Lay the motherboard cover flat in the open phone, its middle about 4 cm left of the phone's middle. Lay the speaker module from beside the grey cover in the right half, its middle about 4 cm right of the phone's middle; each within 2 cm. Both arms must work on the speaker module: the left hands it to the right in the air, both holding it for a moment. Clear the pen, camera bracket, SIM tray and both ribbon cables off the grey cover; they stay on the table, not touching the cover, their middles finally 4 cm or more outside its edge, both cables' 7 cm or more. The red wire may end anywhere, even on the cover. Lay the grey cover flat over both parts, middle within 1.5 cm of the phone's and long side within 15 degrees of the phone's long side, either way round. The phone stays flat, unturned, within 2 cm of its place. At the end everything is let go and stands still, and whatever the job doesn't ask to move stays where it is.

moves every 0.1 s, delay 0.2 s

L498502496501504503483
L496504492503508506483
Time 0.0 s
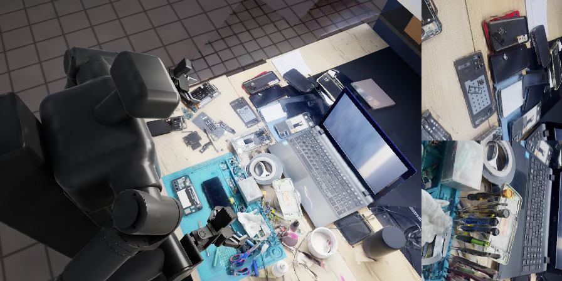C560 R523773331566560545557500418107e417709265 L487775469578561513516500401107e381730407

L493507486506515512487e480485539
L491510480508520516500e479481551
L489511479509523518500
L490512477508524519500
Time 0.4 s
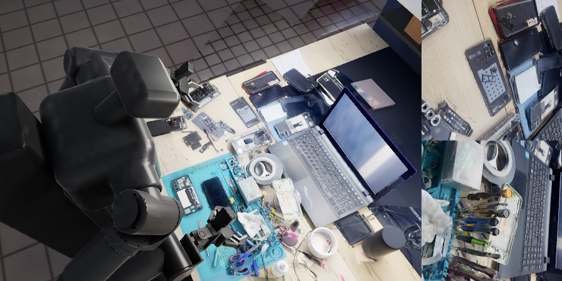C560 R523773331566560545557500418107e417709265 L485777465572569506502506400090e377727415

L490511478509524518500
L492510478509524517500
L490511477508524518500
L491510479509524518500
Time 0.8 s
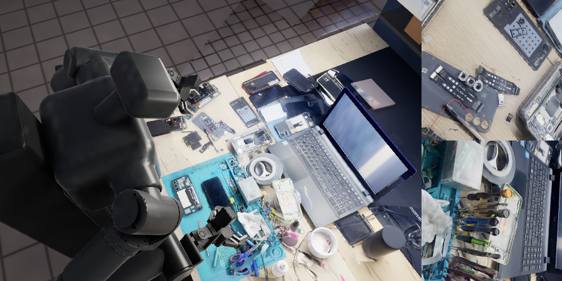C560 R523773331566560545557500418107e417709265 L480783455548587494464514408090e376719438

L492509480509524518500
L492509479509524518500
L494508482509523517500
L494508483509522516500
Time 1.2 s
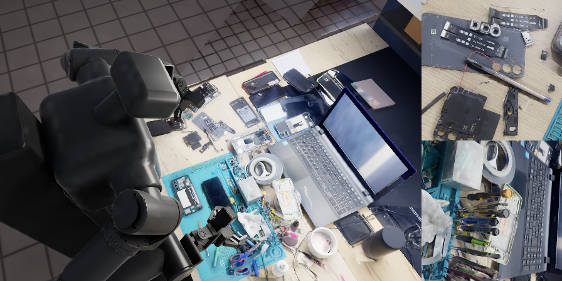C560 R523773331566560545557500418107e417709265 L475788446520598493433509426090e387713455

L497506488507517512500
L499504491505513508500
L501501497503506504500
hold
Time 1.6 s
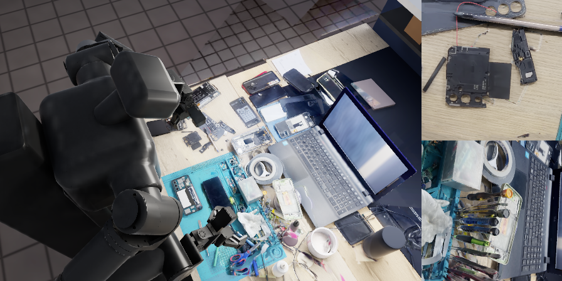C560 R523773331566560545557500418107e417709265 L472791440501600500416501446090e399711462

hold
hold
hold
Le508491509
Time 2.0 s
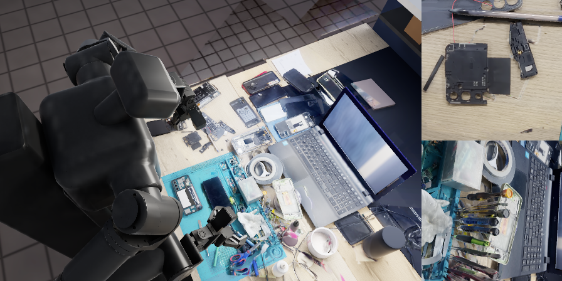C560 R523773331566560545557500418107e417709265 L472791440500600500415500447090e402711463

Le516482518
L503497504e521476521
L503497504e523474521
L501497506e525471521
L500497509503500499500e526468520
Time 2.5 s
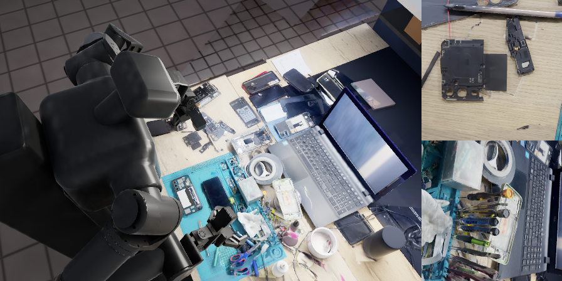C560 R523773331566560545557500418107e417709265 L472792438499600498415498447090e407706468

L500497511504500499500e528466519
L499498510503500499500e525469516
L496500505
L496500504
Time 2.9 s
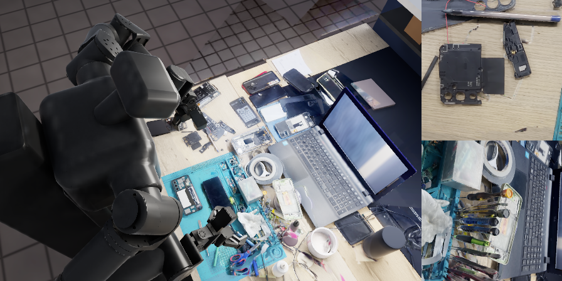C560 R523773331566560545557500418107e417709265 L473791439500600499415500448090e413699473

L497500503e516481509
L497501500e516483508
L503497506
L498500501
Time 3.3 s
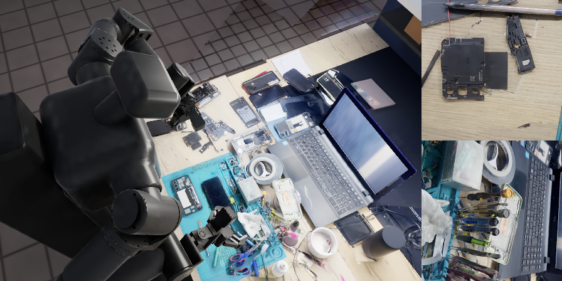C560 R523773331566560545557500418107e417709265 L473791440500600500414500448090e416695475

L494502498
L497501499
hold
hold
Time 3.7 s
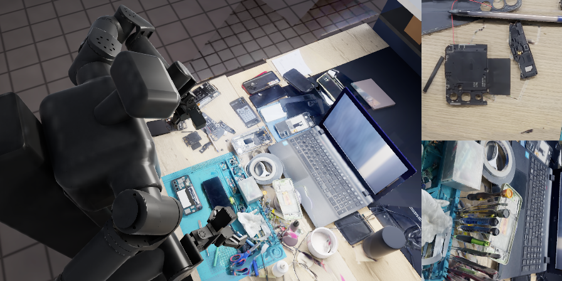C560 R523773331566560545557500418107e417709265 L472791440500600500415500448090e417693476

hold
hold
hold
L503505492
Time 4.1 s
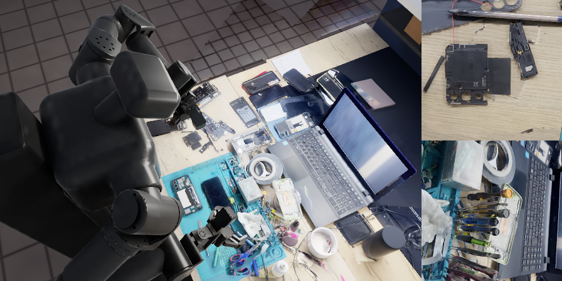C560 R523773331566560545557500418107e417709265 L472791440500600500415500448090e418693476

L506510484500499500500
L510517472
L511521467500499501500
L507525475
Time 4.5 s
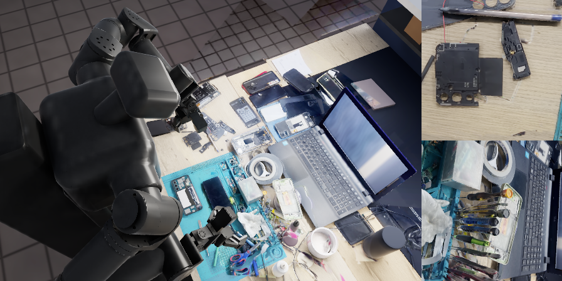C560 R523773331566560545557500418107e417709265 L475794436501600501415501447090e421698473

L503526485
L499520496
L498514497
L499507499
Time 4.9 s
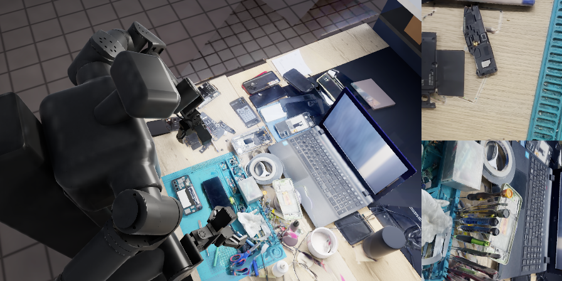C560 R523773331566560545557500418107e417709265 L477803430500600501416500446090e426705468

L499504499
L500502498499500500472
L500501498499500500472
L499500499500500500479
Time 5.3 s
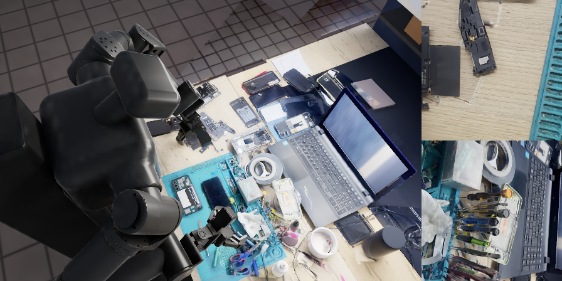C560 R523773331566560545557500418107e417709265 L477805430500600501416500446087e426706468

L499500499500500500491
L499500499500500500491
L499500499500500500491
L499494499
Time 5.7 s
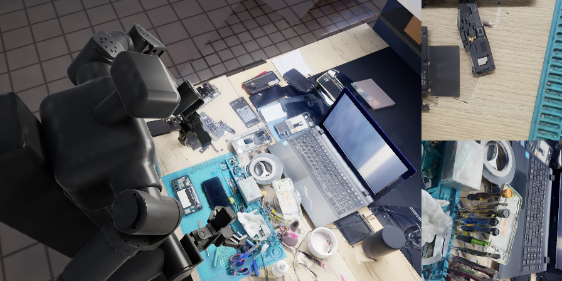C560 R523773331566560545557500418107e417709265 L477805430500600501416500446072e426706468

L499488499
L501484500
L503483501e504489506
L503489501e504492505
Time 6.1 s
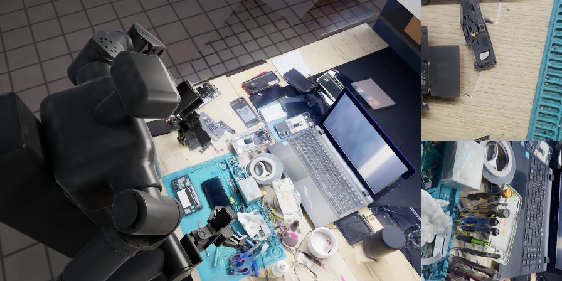C560 R523773331566560545557500418107e417709265 L476803429499600501416500446072e426705468

L505495503
L502498501
hold
hold
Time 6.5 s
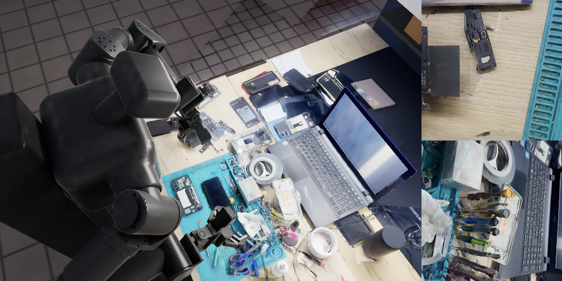C560 R523773331566560545557500418107e417709265 L476799429500600501416500446072e427703470

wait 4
L499493493
L498486485500501500490
L494489460499504500490
L490495442499505500490
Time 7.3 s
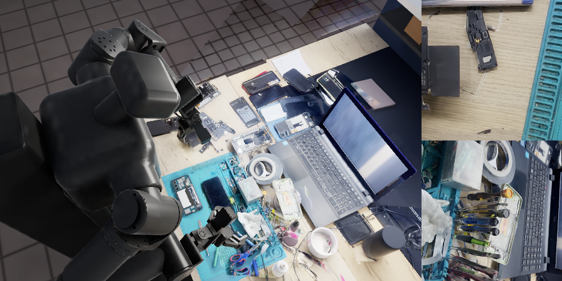C560 R523773331566560545557500418107e417709265 L476797428499600501416500446072e428704469

L486499427498506500490
L491498430499506499490
L492497426500506499490e553515460
L488497419500507500490e549522449
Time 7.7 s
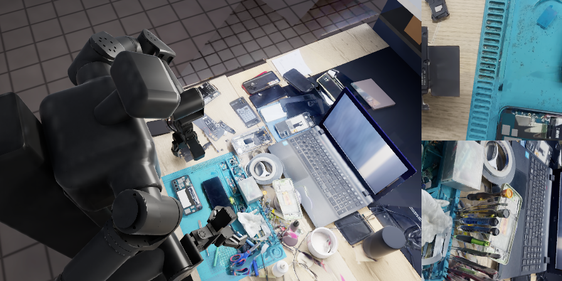C560 R523773331566560545557500418107e417709265 L471796406500600500413500451072e439710460

L491497432501506500490e539518453
L492498446500505500490e531511462
L496501474
L500502495
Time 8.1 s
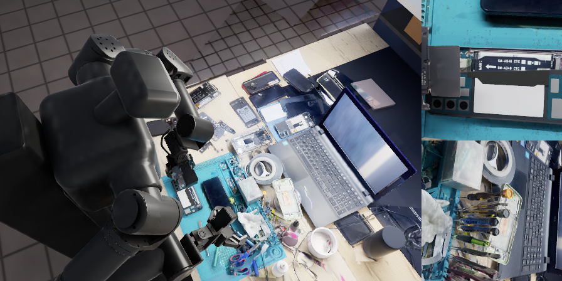C560 R523773331566560545557500418107e417709265 L467794381500600500410499457072e452715448

L501501501
hold
hold
L503510495
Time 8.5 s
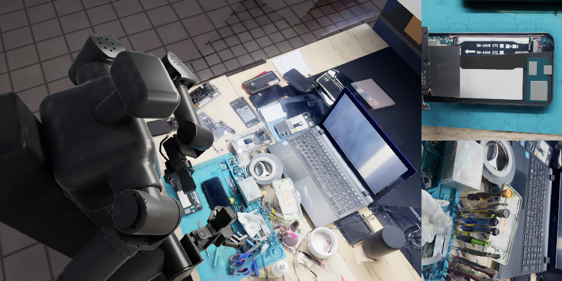C560 R523773331566560545557500418107e417709265 L467794379500600500409500458072e455716444

L506519491500501500490
L502519492e513496492
L498515496e515490497
L501507503501501499514
L501501503501501500511
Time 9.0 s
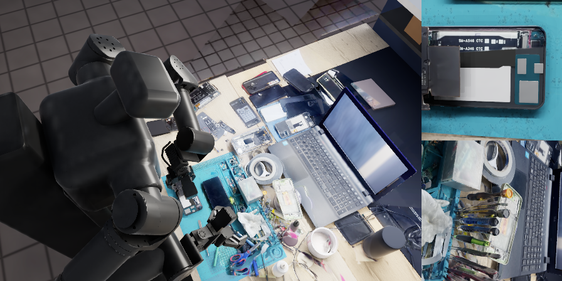C560 R523773331566560545557500418107e417709265 L468801376500600499409499459072e457716442

L500499500500500500508e508493500
Le508493500
L501500502
hold
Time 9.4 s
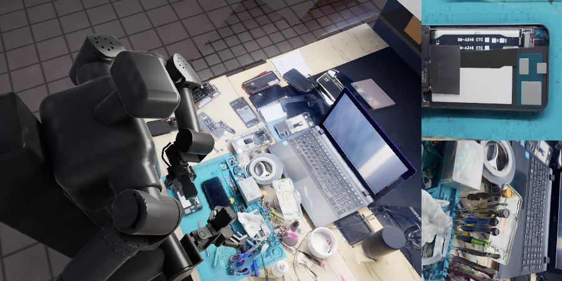C560 R523773331566560545557500418107e417709265 L469802377500600500409500459082e460713442

hold
hold
hold
hold
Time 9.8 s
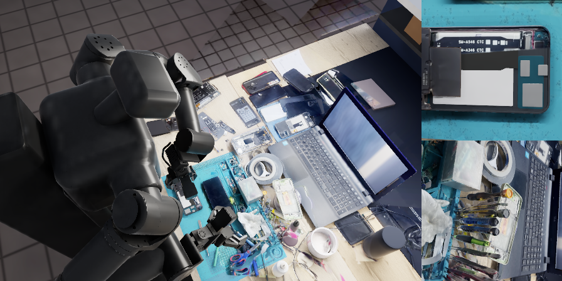C560 R523773331566560545557500418107e417709265 L469802377500600500409500459082e460713442

hold
hold
L501488501
L501477502
L509476511500508499500e518473509
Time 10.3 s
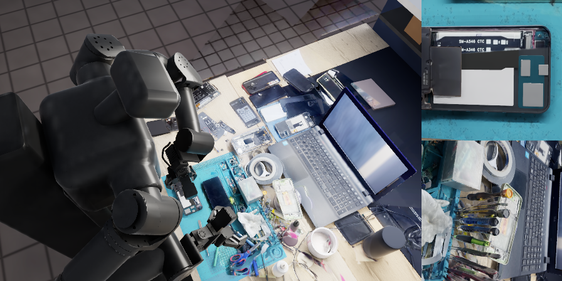C560 R523773331566560545557500418107e417709265 L468800377499600500409499459082e462710443

L514480520500516499500e525461512
L524486535501525498460
L527492542501529499460
L526494549502532499460e523428517
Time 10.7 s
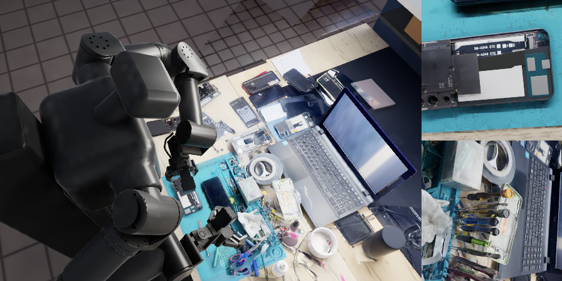C560 R523773331566560545557500418107e417709265 L472793383500600499403499478072e468698448

L527494553503534499479e520423513
L527494556504533499491
L526495553503531499500
L526495553503530499500
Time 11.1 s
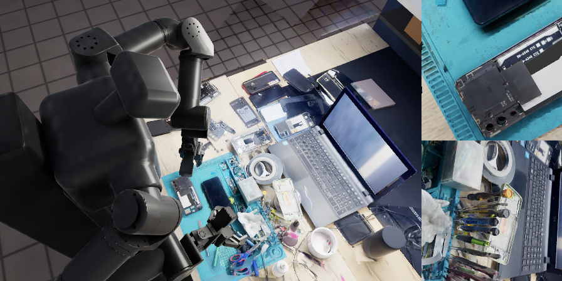C560 R523773331566560545557500418107e417709265 L482792399499600498403500524033e474675453

L527495552503529498500e495466507
L522496542503522499500e492480509
L514498532502514500500
L508499516501507500500
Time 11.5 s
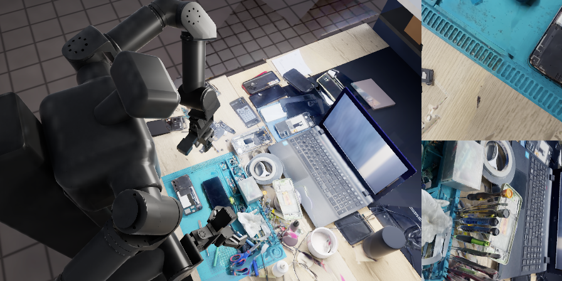C560 R523773331566560545557500418107e417709265 L490790414500600499419501558033e475660454

L504500508
L502500501
hold
hold
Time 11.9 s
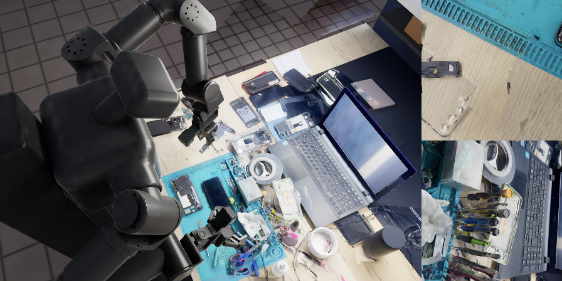C560 R523773331566560545557500418107e417709265 L492790420500600500424500565033e474658455

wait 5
L494508494
L488515487
L486525485
L488531488e498536501
L493526495e494531505
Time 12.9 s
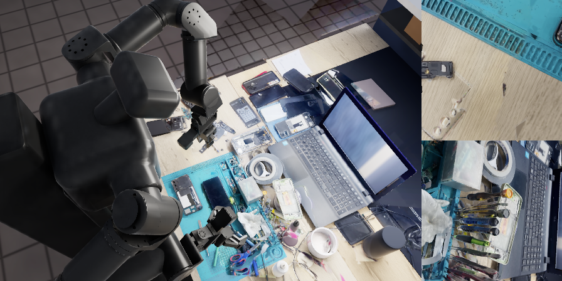C560 R523773331566560545557500418107e417709265 L490795417500600501424500565033e475663454

L494518497
L499509499
L500504500
L500501499499500499477e495505505
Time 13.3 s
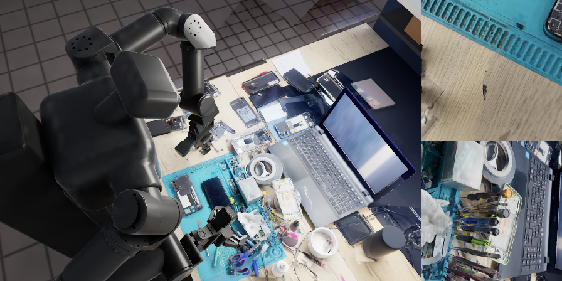C560 R523773331566560545557500418107e417709265 L488802415500600501424499565033e474671454

L500501499499500499477e495504505
L498501500500499500484
L498500500500500500490
L499500499500500500490
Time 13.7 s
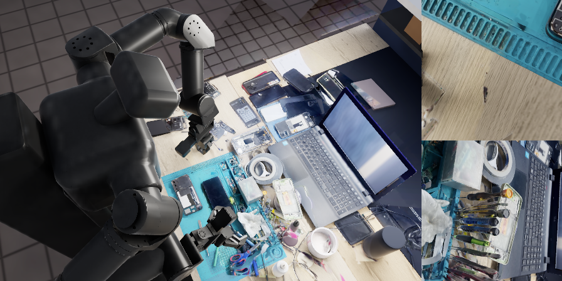C560 R523773331566560545557500418107e417709265 L489803415501600500424500565021e473672455

L499500500500500500490
L500494500
L500488500
L502484501
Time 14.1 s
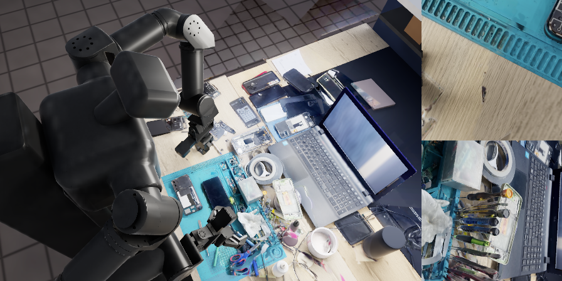C560 R523773331566560545557500418107e417709265 L488802415500600500424500565021e473672455

L503483501
L504488501e494494507
L504494501e495499505
L502499501
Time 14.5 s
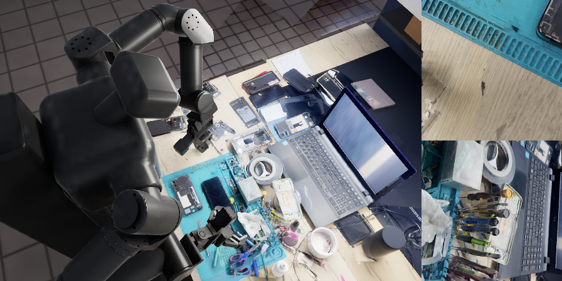C560 R523773331566560545557500418107e417709265 L487797415500600500424500565021e472669457

hold
hold
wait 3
R500500502500500500460 L502488497
R500499504500500500460 L503476495
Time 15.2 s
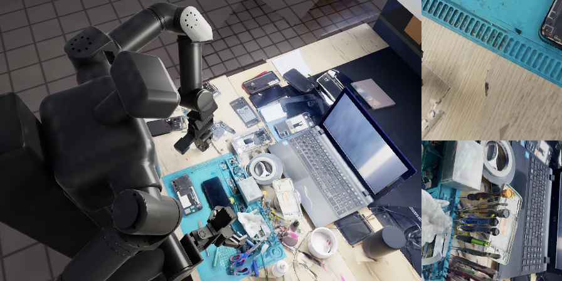C560 R523773331566560545557500418107e417709265 L488797415500600500424500565020e471668458

R501499507500501500460e512502487 L511467491500494500490
R502498509500501500460e516502484 L518465489500489500490
R501498514500500500472 L522474487500480498490
R501497516500501500483 L521484488500472498490
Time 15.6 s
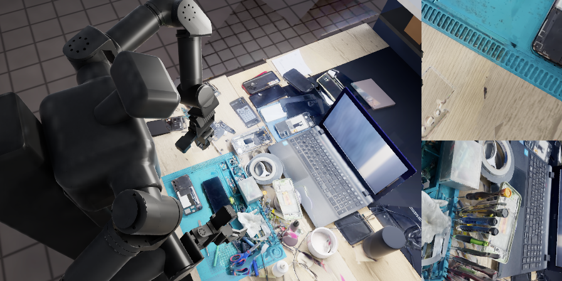C560 R523773333567560544555500417055e419710264 L491786412499600501419499559020e470664459

R502496519500501500495e514510498 L518493485499469500490
R503495521501501500500e517511496 L520495483498469500490
R503495523501501500500 L522497484499469499490
R503495524 L522498484499469499490
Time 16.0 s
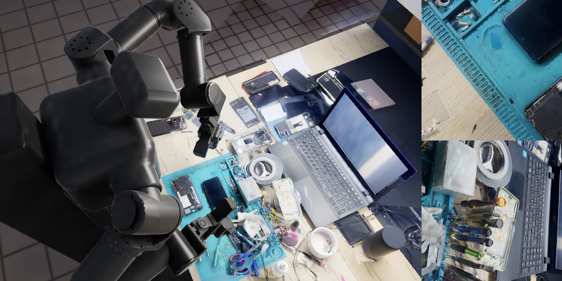C560 R524772339567561542553500415039e424713263 L499781408500600501402499519020e470669459

R503494524500502500500e513515508 L522498482499469500490
R504494524e516515506 L522498481498469500490
R503494525501501499500 L522498481498469500490e500547479
R503495524501502499500 L520499481498469500490
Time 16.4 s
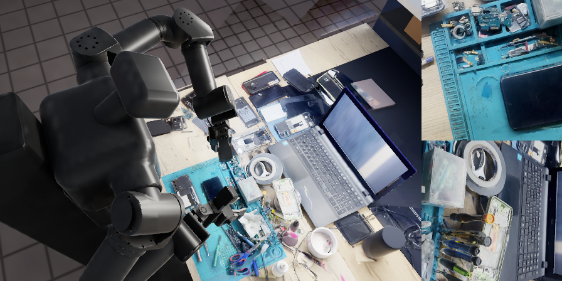C560 R525771348568561540551499414039e428718266 L508779404501600502403501474020e470683454

R502496523 L519499480498468501490
R503496523500502501500e517515510 L518500479497468502490
R503496523e520515509 L526496485499465500490
R503495525500501499500 L528495484499463500490
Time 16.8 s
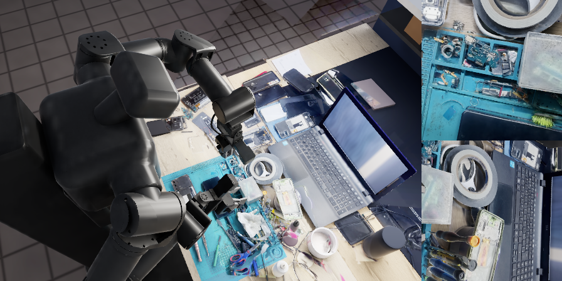C560 R526769356569562537547500412039e432724272 L515779398500600501421501438020e471696446

R503495524501502500500 L526497483499461501490e510503481
R503496524501502500500e515513516 L525498483499460502490e510496487
R503496522500502500500e519512512 L527498491502462501490
R503496522 L525498493502467500490
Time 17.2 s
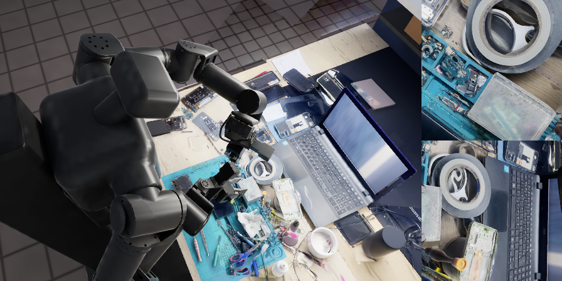C560 R526768364570562536545500411039e436728277 L523777391500600498453499412020e474699439

R503496520500501500500 L521498488500469500490
R502496518 L519498486500468501490
R501497515501501500500e517507505 L519498486500469501490e503500493
R502498512e521506500 L519498485499470500490e505496493
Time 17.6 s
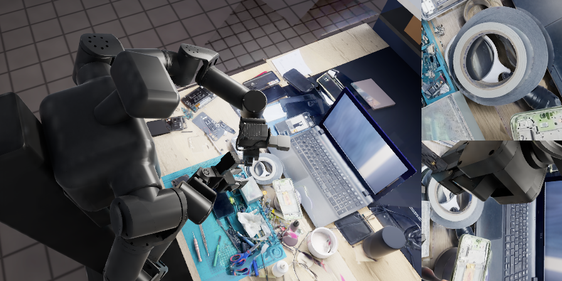C560 R527767372571562534543499410039e442732282 L535775387500600501507501400020e476699435

R503498508499500499500 L516498491501478499490
R501498507 L511498492500484500490
R499499505e509502499 L504499494500492501490
R500500502e508501497 L501500497e503495500
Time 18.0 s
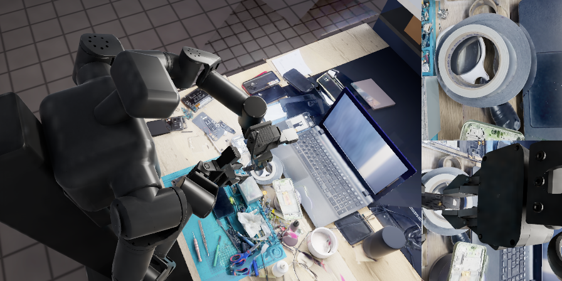C560 R528766376572562533542499409039e447734284 L541774383500600500540500408020e477699433

Le503494502
L501500502
hold
hold
